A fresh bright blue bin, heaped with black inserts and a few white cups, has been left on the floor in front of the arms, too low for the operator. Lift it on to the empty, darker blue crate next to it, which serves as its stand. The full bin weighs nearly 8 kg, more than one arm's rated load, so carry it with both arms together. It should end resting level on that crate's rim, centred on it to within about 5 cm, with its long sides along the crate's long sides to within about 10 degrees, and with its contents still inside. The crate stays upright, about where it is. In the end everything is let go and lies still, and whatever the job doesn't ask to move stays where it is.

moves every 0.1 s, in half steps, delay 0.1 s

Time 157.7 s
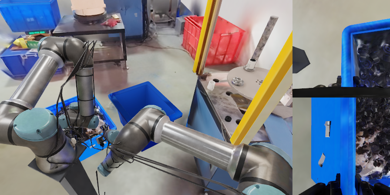C541 R424755438459571558460429558030 L382754409490594467445523580025

R492476496 L511502470
R493476497 L511502470
R493476497 L511504470
R493476497 L511504470
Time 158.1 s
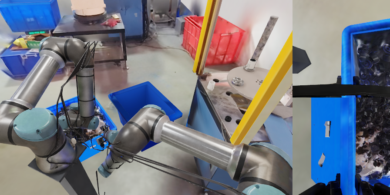C541 R425755437459571558460429558030 L383754407490594467445523580025

R492476496 L511504470
R492476496 L511502470
R490476497 L511502470
R492476499 L509502471496498498490
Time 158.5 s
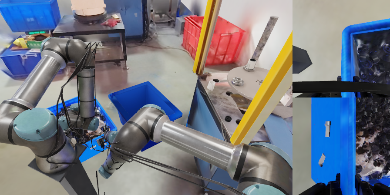C541 R426755436459571558460429558030 L384754406490594467445523580025

R492476499 L509502471
R492476499 L509502471
R490476500 L507502473
R490476500 L507502473
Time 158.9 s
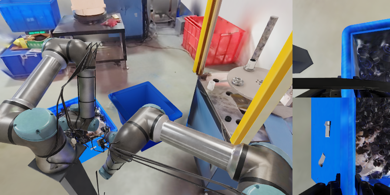C541 R426755434459571558460429558030 L384754405490594467445523580025

R490476500 L509502474
R490476500 L509502474
R490476500 L509502474
R490478500 L509502474
